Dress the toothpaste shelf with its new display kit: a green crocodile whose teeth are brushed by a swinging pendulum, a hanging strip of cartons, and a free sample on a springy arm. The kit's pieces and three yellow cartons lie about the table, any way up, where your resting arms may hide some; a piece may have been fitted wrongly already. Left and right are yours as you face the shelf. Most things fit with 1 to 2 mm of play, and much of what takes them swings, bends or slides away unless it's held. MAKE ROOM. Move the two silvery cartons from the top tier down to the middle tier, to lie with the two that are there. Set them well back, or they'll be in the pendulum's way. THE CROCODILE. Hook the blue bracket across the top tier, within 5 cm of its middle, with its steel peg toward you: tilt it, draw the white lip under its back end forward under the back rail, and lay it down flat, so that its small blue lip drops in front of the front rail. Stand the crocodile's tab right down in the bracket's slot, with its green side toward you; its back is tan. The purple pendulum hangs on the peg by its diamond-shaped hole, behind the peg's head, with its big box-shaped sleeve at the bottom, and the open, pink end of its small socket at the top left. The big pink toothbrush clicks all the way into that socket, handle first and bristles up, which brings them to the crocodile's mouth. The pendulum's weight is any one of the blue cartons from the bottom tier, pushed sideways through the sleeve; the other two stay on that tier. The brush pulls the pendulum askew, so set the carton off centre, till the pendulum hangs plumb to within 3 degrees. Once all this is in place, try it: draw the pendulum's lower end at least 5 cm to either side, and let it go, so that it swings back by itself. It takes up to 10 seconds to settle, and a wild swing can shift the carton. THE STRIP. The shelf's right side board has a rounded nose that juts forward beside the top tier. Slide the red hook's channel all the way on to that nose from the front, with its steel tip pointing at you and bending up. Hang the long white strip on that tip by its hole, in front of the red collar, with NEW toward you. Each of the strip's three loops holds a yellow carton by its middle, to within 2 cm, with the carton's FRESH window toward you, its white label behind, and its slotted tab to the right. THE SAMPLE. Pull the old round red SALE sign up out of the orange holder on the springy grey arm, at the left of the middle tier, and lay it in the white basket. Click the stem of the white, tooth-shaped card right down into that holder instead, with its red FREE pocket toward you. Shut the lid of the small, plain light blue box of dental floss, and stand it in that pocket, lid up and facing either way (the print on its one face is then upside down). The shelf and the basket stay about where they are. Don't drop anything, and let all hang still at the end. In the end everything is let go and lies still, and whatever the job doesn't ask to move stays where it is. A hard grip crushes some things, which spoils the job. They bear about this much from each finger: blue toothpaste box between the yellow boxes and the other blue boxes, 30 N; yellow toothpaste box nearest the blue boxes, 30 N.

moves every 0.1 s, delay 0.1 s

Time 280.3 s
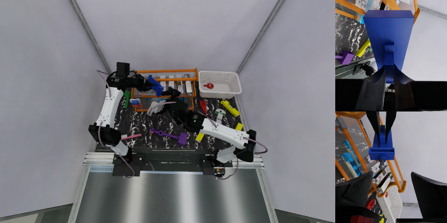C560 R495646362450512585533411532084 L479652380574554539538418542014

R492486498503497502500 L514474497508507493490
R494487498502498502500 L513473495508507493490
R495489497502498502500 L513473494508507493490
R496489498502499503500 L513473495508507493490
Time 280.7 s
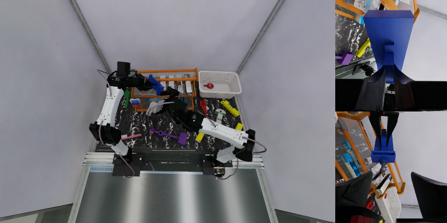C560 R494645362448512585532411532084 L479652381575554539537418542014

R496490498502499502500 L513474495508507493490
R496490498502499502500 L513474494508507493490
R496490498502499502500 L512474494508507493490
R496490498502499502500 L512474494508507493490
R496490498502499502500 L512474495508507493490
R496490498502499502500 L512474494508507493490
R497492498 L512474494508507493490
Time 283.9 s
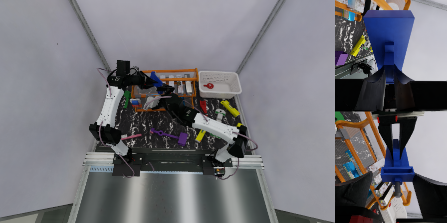C560 R487649370444511582536414536084 L482647380580546538534413535014

R496504510 L500498499
R497505511 L500498499
R498504508 L500498499
R500504506 L500498499
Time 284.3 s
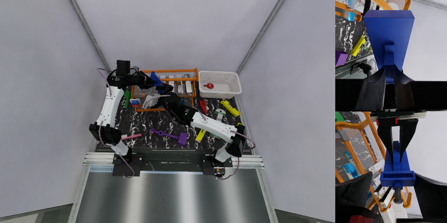C560 R485649372444511582536414536084 L482647380580546538534413535014

R501504504 L500498499
R501504503
R501504503
R501504503
R501504503 L500498499
R501504503 L500498499
R501504503
R501504503
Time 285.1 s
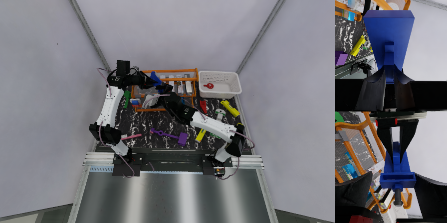C560 R485649373444511582536414536084 L482647380580546537534413535014

R501503502
R501503500
R501503500
R501503500
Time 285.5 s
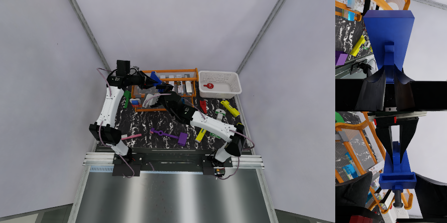C560 R485649373444511582537415537084 L482646380580546537534413535014

R501503499
R501503500
R501503500
R501503500
R501503500
R501503500
R501503499
R501503499
R501503500
R501503499
R501503500
R501503500499500499460
R501503499499500499460
R500506498498500498460
R499512497497500497460 L500498500
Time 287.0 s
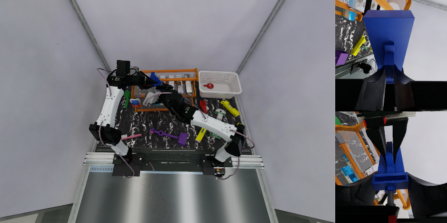C560 R486647375445509583540415535058 L482647380580547537534413536014

R499512497498500497460 L500498500
R499512497498500497460 L500498500
R499512497497500497490 L500498500
R499512497497500497490 L500498500
R499512497497500497490 L500498500
R499512497497500497490 L500498500
R499512497498500497490 L500498500
R499512497498500497490
R500511497498500497490
R500511497498500497490
R499512497498500497490
R500512497498500497490
R500512497498500497490
R500512497498500497490
R499512497498500497490
R499512497498500497490
R500512497498500497490
R499512497497500497490
R499512497497500497490
R499512497497500497490
R499512497497500497490
R499512497497500497490
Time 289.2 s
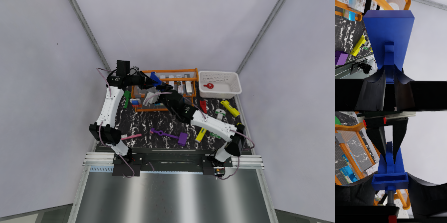C560 R486646375445508583539415535058 L482647380580547538534413535014

R499512497497500497490
R501504498499500499490 L500512501496499502540
R502496499500500501490 L499524503492498504540
R503490501502501502490 L498535504487498505540
R505475503506501506490 L497554505480497508512
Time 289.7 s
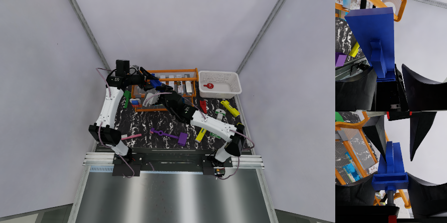C560 R486649374445512583538416538058 L482645380581544538533411532053

R504473504507501506490 L487548500480497508509
R503471504508501506490 L480541496480497508500
R503468504508501507490 L475535493481497508500
R503467504509501508490 L476534493482497508500
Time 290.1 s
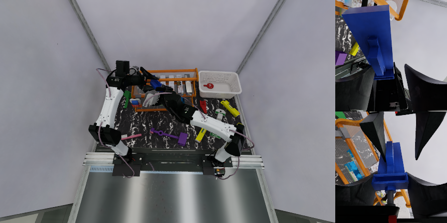C560 R486651374445515582536416540058 L481646379582545537533412534063

R503465504509501508490 L478529493484498508500
R503463504509501509490 L482527492485498508500
R503463504509501509490 L482525492485498507500
R503463503510501509490 L483526493485497507500
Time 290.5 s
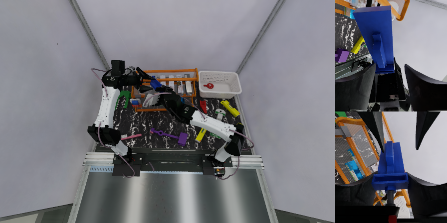C560 R486652374445516582535416540058 L477644378581545537533412535063

R503462504510501509490 L484528493484497507500
R503462504510501509490 L485527494484497507500
R503462504510501509490 L485525493485498507500
R503462504510501509490 L485525494485498507500
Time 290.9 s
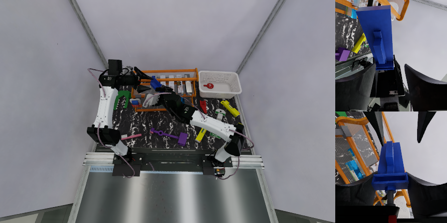C560 R486652374446517582535416540058 L474643377581546537533413535063

R503462504510501509490 L487528495485498507500
R503463504510501509490 L490532497484498507500
R503464503509500509490 L492535498483497506500
R503467502508500509490 L492534498483497506500
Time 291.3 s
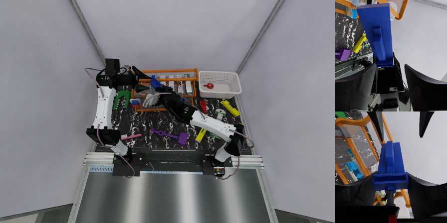C560 R486651374445515582536415539058 L472641376580546538534412534063

R503469501507500508490 L492534499483497506500
R502470501507500508490 L492534499483497506500
R502471500507500508490 L492534499483497506500
R503471500507500508490 L492534499483497506500
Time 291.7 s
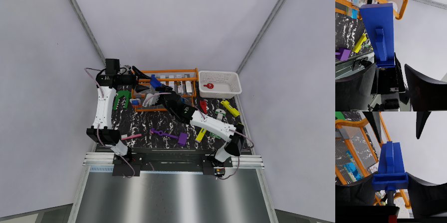C560 R486650374445514582537415538058 L472641376580546538534412534063

R503471500506500507490 L492534499483497506500
R503473501506500507490 L492533499484497506500
R503473500506500507490 L493530500485497505500
R503473500506500507490 L495524498487498504500
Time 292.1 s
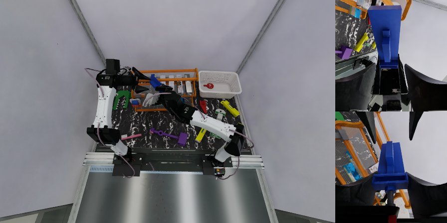C560 R486650374445513582537415538058 L471644377579549537535414538063

R503473500506500507490 L497518496489498504500
R503473500506500507490 L497516495490499503500
R503473500506500507490 L498515496491499503500
R503474500505500507490 L498515496491499503500
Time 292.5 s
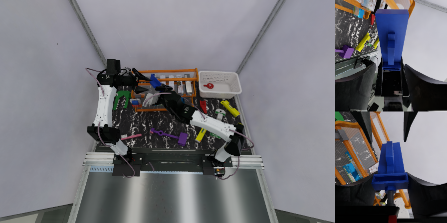C560 R486649374445512583537415537058 L471646377579551536536416540063

R503477500505500506490 L498514496491499502500
R504481499503500505490 L498514496491498502500
R504485499503500503490 L498514496491498502500
R504488499502500502490 L498514496491498502500
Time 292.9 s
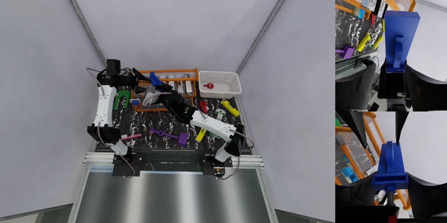C560 R485646374444508583540415535058 L471646377579551536536416540063

R504489499 L498514496491498502500
R504489499 L498514496491498502500
R504489499501500503490 L498513496491499502500
R504489499501500503490 L499512496492499502500
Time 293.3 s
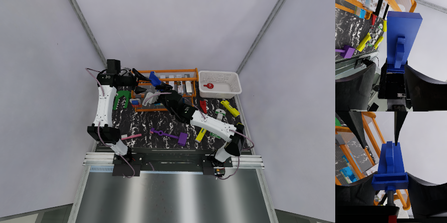C560 R485646374444508583540415535058 L471646377578552535537417541063

R504489499501500503490 L500509497494500501500
R504489499501500503490 L500505498496500501500
R504489499 L500503498
R504490499 L500503499
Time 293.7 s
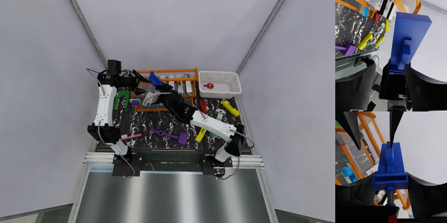C560 R485646374444507583540415534058 L470648376577555533538419546063

R503491500
R503493500
R502493500
R502493500
R502493500
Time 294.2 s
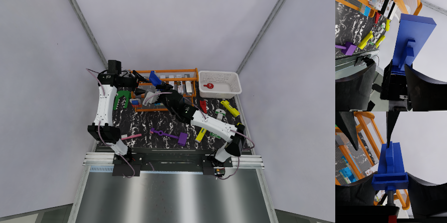C560 R486645374445507583541415534058 L470649376577555533538420547063

R502493500
R502494499
R502494499
R502494499
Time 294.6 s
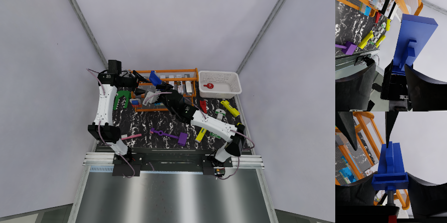C560 R486645374445507583541415534058 L470649376577556532538420547063

R502494499
R502494499 L500497499501500499500
R502494499 L499494497502500499500
R502495499 L499493496503500499500
R502495499 L499493496503500499500
R501496500 L499493496
R501497500 L499493496
